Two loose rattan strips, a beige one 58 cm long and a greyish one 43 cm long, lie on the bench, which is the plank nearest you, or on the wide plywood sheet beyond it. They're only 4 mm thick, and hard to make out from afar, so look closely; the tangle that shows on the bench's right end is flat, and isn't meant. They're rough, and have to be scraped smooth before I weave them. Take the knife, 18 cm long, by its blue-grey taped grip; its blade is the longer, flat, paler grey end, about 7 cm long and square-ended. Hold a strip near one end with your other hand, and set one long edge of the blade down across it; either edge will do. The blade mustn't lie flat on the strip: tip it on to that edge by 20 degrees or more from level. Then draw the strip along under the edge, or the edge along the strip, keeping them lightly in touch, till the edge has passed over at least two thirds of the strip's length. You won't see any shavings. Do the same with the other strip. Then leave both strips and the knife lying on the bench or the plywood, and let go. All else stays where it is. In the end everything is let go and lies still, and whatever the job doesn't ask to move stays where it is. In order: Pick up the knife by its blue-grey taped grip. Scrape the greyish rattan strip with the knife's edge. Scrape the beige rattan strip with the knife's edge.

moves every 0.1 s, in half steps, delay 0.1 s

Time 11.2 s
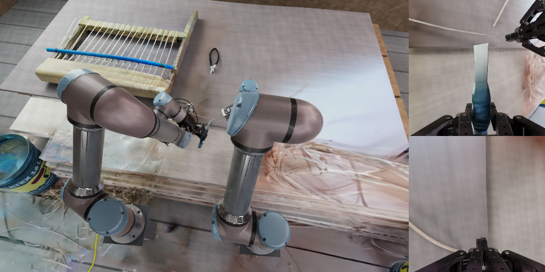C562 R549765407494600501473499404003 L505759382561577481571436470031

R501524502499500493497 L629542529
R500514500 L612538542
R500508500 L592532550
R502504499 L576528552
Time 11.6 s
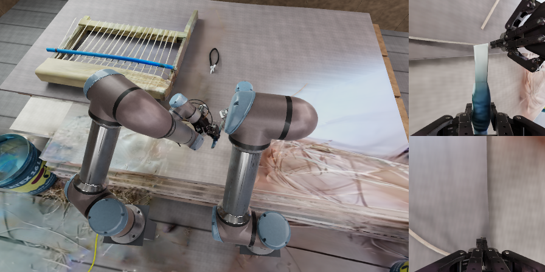C562 R549770407500600500473500404003 L522763384561577480571436471031

L556522543
L541518534
L527514522
L517510512
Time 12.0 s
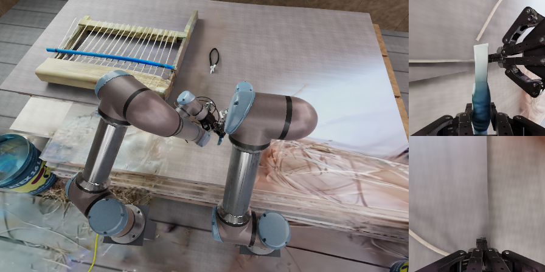C562 R549770407500600500473500404003 L531766390561576480571436471031

L509506505
L507504502
L506502501
L506502501
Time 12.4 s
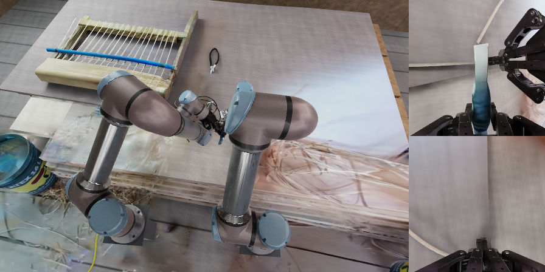C562 R550770407500600501473501404003 L532767392561577480571436471031

L504500502
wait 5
R497504500 L500504500
R496506501 L501510502
R494508502 L501518502
R494510502 L500524503
R495506504 L500524503
R496504505 L497524500
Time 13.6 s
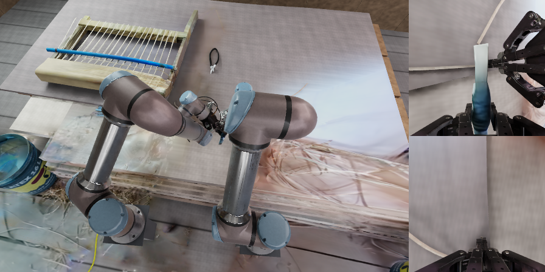C562 R549771407500600500473500404003 L533768392561577480571436471031

R498500504 L497520500
R498500504 L497516500
R498498504 L497512500
R498498504 L497510500
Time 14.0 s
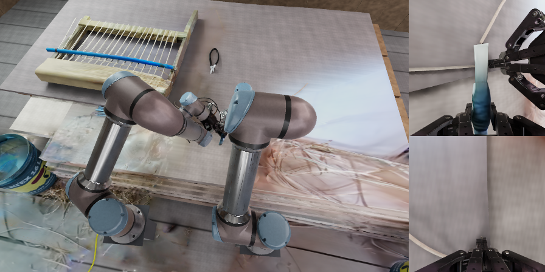C562 R549772407500600500473500404003 L533770392561576480571436471031

R498498504 L497508500
R500498503 L496506498
L496506498
L496504498
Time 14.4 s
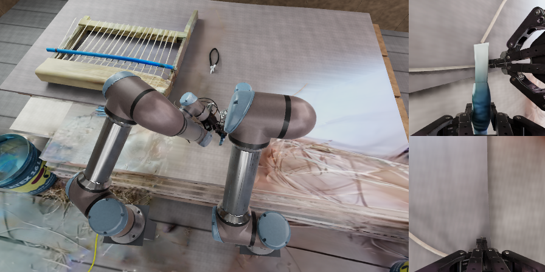C562 R549772407500600500474500404003 L533771392561576480571436471031

L496504498
L496504498
hold
hold
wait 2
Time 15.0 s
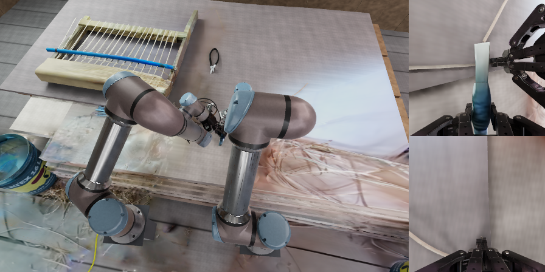C562 R549772407500600500473500404003 L533772392561577480571436471032

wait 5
R508498497
R514498495
R533494490
R551492483
R565486480498500497497
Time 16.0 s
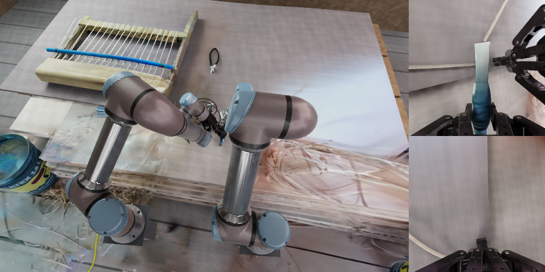C562 R551771407500600500473500404002 L532772392561577480571436471031

R578482477498500494497
R584478475495500491497
R588476472497500490497
R589476471496500488497
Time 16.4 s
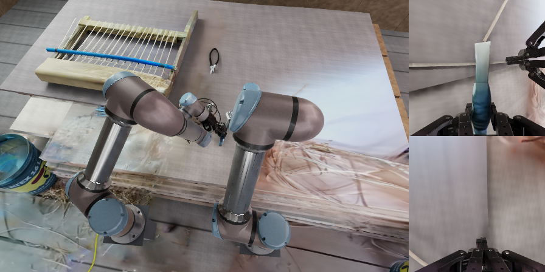C562 R559769405502600500473500404002 L533772392561577480571436471031

R588476470496500488497
R588476470495500491497
R588476470497500492497
R587476468
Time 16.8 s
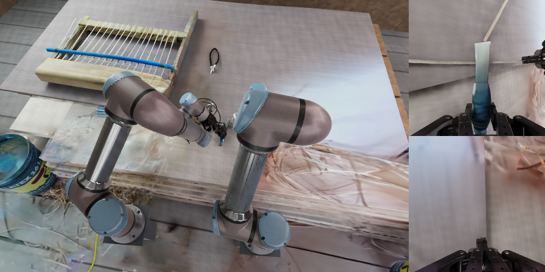C562 R569766402506600499473500404002 L532772392561577480571436471031

R587474468
R587474468
R587474468
R584476468
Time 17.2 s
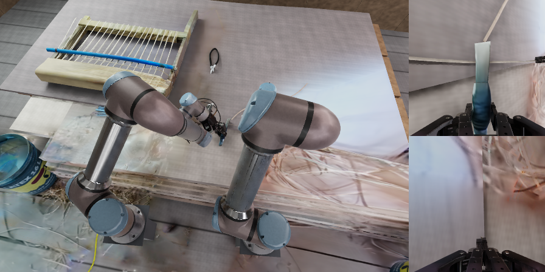C562 R580763398508600498473500404002 L532772392561577480571436471031

R582478469
R569482474
R556486477
R536490485
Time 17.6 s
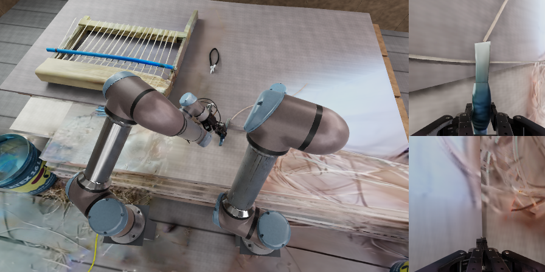C562 R591760395509600498473500404002 L533772392561577480571436471031

R520494490
R511498494
R505500496
hold
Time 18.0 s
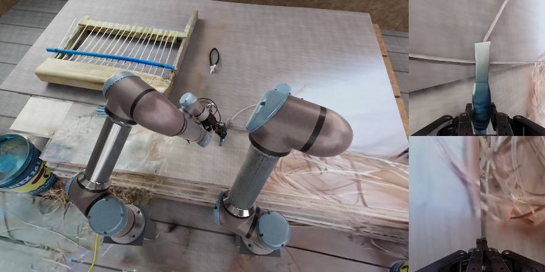C562 R594759393509600498473500404002 L533772392561577480571436471031

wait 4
R504498499
R512496496
R530490489
R548486483
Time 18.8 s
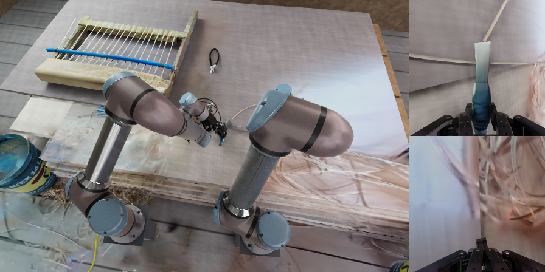C562 R595759393508600497473500404002 L533772392561577480571436471031

R563480476
R573478473
R578476470
R581474467
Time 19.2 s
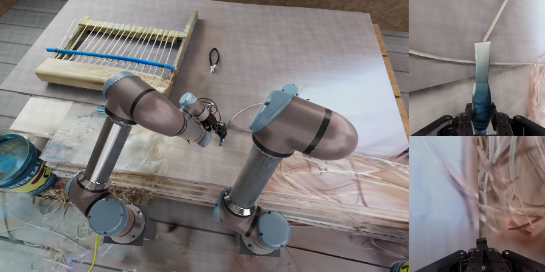C562 R602757390508600497473500404002 L533772392561577480571436471031

R581474465
R582474462 L500502500
R581474457
R578474454 L500500500
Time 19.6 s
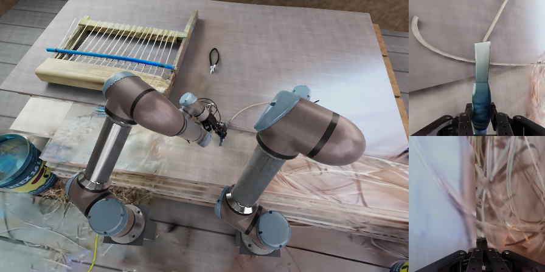C562 R611754386508600497473500404002 L533772392561577480571436471031

R577474450 L500498500
R576474448
R575474447 L500496500
R575474444 L500496500
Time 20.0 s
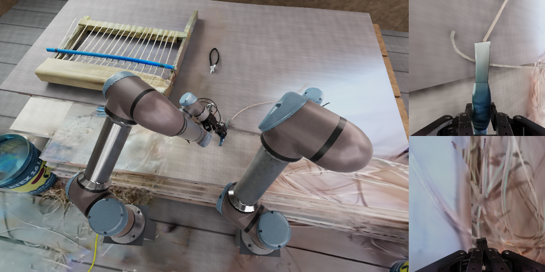C562 R621751380508600497473500404002 L533772392561577480571436471031

R573474443 L500496500
R571476445
R558480455
R547484463
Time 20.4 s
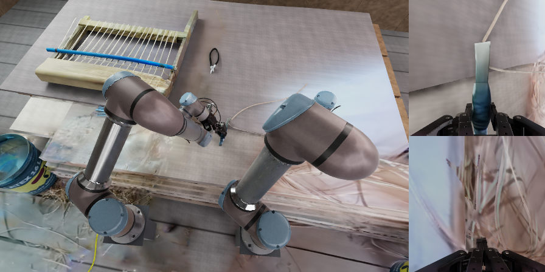C562 R629748374508600497473500404002 L533771392561577480571436471031

R532488475
R519492485
R511496491
R505498496
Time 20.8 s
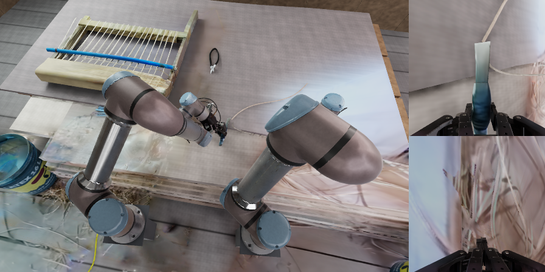C562 R634746370508600497473500404002 L533771392561577480571436471031

hold
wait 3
R504498492502498506498 L501496502
R506496485503494513497 L500492500
R515494458505488529497 L500480497
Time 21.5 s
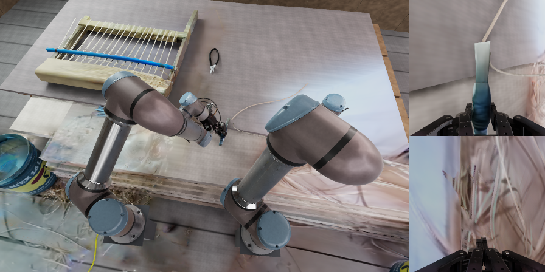C562 R635746369508600498474500404002 L533771392561577480571436471031

R522492437509482544498 L498472494
R533500403511478550497 L491466482
R541510374512478551498 L485462474
R545532353510482538498 L475466458
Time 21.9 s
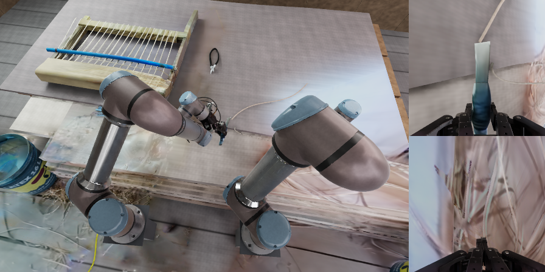C562 R637746362492600500480499402002 L532768391561577480571436471031

R548554343507488522498 L469468448
R546580360502492499497 L465472439
R543600380498496481498 L462474435
R540614415496498465497 L464478437
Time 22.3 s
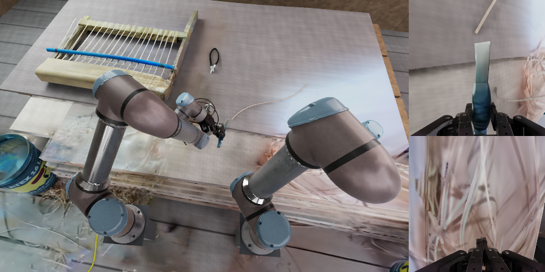C562 R643751345482598503486500401002 L529764385561577480571436471031

R535618445494500457497 L465480439
R527604469495500461498 L472484451
R519588482495500468498 L478486462
R511562491497500480498 L486490475
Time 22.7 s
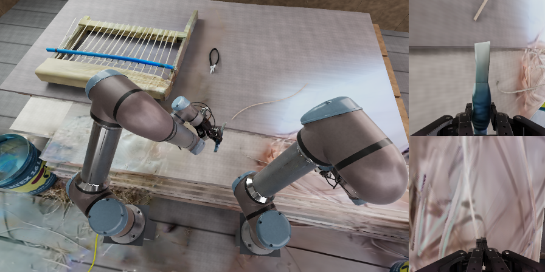C562 R648765337497600501487500401002 L525762378561577480571436471031

R505542496497500487498 L492494486
R502526499498500494514 L497496492
R500516500498500497514
R500508500499500498514
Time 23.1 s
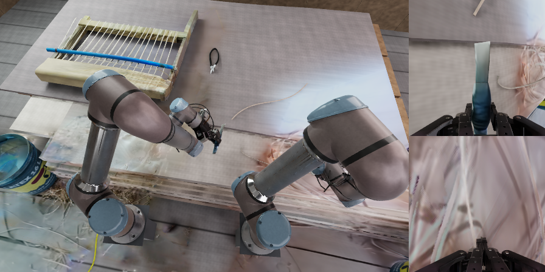C562 R649771336504600500487500401002 L523761376561577480571436471031

R500506500500500500514
R499504498500500500505
hold
hold
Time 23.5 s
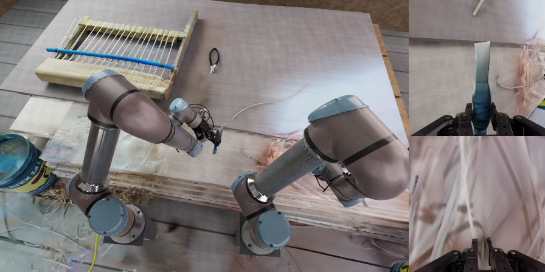C562 R649771336504600500487500401016 L523761375561577480571436471031

hold
R500492500
R500484500
R493466508500504500500
R485450514500510500500
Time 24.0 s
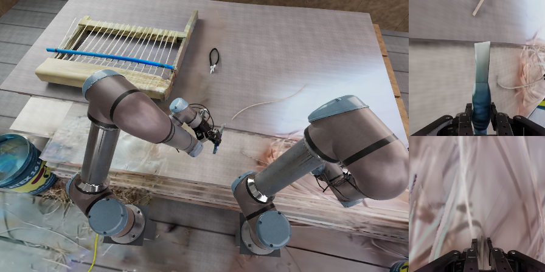C562 R648771336504600499487500401016 L523761376561577480571436471031

R463436537500526500500
R441426554500540500500
R409428581499560498500
R382434602499576498500
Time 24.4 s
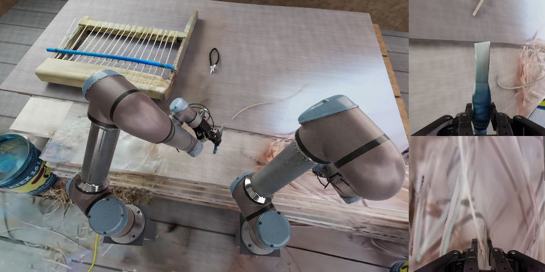C562 R644765339504600499478500403016 L523761376561577480571436471031

R358442623499592498500
R342448636499600498500
R333452643502606499500
R328454647502610499500
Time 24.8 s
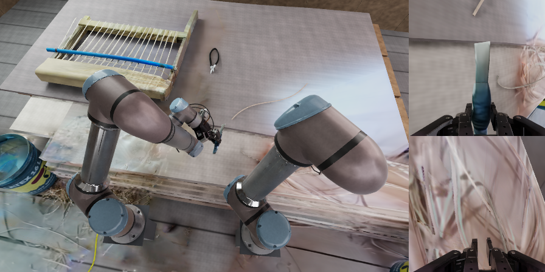C562 R631759351503600497450499413016 L523761376561577480571436471031

R326460648502612499500
R325466649504612499500
R323478650507612499500
R320490650510614500500
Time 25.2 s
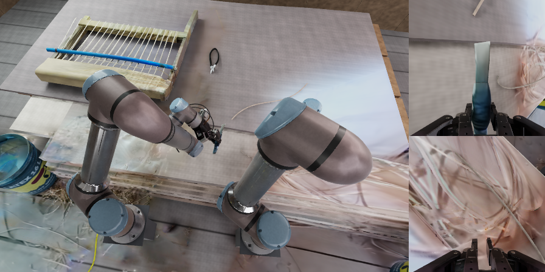C562 R608753371502600497414500450016 L523761376561577480571436471031

R320504650514614499500
R319514651518614496500
R320522653519614495500
R320526653522614496500
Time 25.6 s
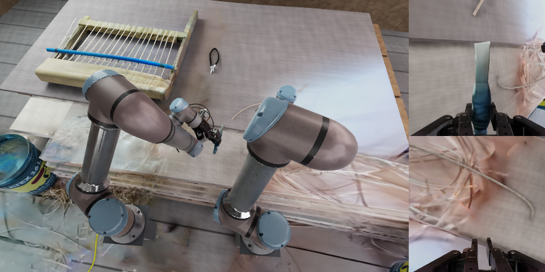C562 R587753389503600501400503495016 L523761376561577480571436471031

R323530650522612496500
R326530648522610496500
R344528632520600497500
R360524619519588495500
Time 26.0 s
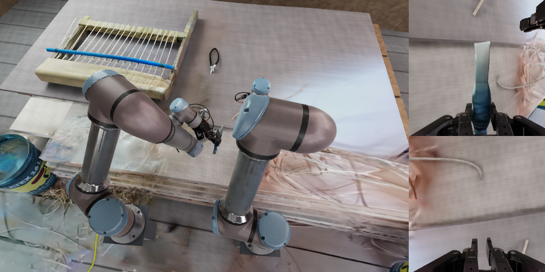C562 R569756405506600507407503536016 L523761376561577480571436471031

R390518593515568496500
R416514571510552497500
R444508546509534498500
R468504527504520499500
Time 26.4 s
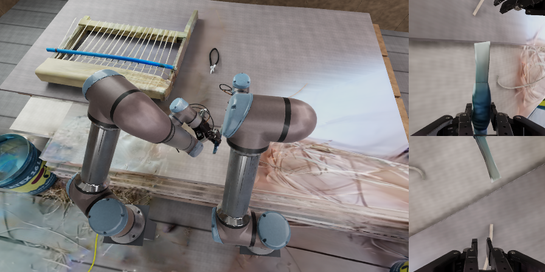C562 R552760419511599511426501567016 L523761376561577480571436471031

R483502514502510499500
R492500509
R496498505
hold
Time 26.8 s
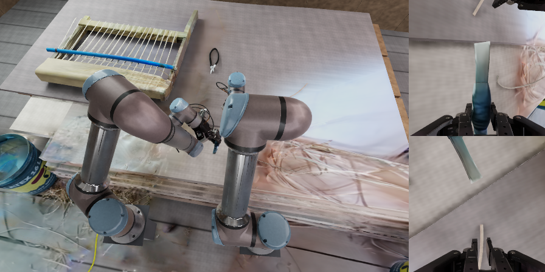C562 R549760421512599511430500572016 L523761376561577480571436471031

hold
hold
hold
hold
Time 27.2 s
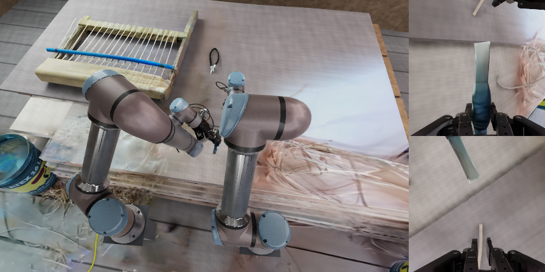C562 R549760422513599511431501572016 L523761376561577480571436471031

hold
R500510500
R500518500502500499500
R501536502503500498500
R501554502
R501558502505500496500
R501556502
